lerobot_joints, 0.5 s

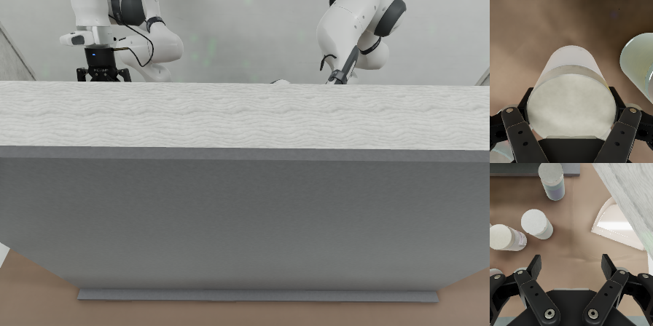R joints 10 -59 -16 -158 -16 127 6, 374 -447 274, 47 0 -88, 0 -100 1, 87. L joints -20 22 -24 -98 11 118 -95, 523 18 99, -1 1 -100, 79 -62 -2, 77. Camera 1055 -30 879, -60 0 -80, -1 100 1
{"right_j1.pos": 9.6, "right_j2.pos": -59.4, "right_j3.pos": -15.9, "right_j4.pos": -158.1, "right_j5.pos": -16.4, "right_j6.pos": 127.4, "right_j7.pos": 6.5, "right_grip.pos": 99, "left_j1.pos": -20.2, "left_j2.pos": 22.3, "left_j3.pos": -24.0, "left_j4.pos": -97.5, "left_j5.pos": 10.7, "left_j6.pos": 117.6, "left_j7.pos": -95.4, "left_grip.pos": 87}

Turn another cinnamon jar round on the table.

{"right_j1.pos": 9.6, "right_j2.pos": -59.4, "right_j3.pos": -15.9, "right_j4.pos": -158.1, "right_j5.pos": -16.4, "right_j6.pos": 127.4, "right_j7.pos": 6.5, "right_grip.pos": 100, "left_j1.pos": -21.0, "left_j2.pos": 22.6, "left_j3.pos": -22.8, "left_j4.pos": -99.3, "left_j5.pos": 10.3, "left_j6.pos": 120.5, "left_j7.pos": -103.5, "left_grip.pos": 41}
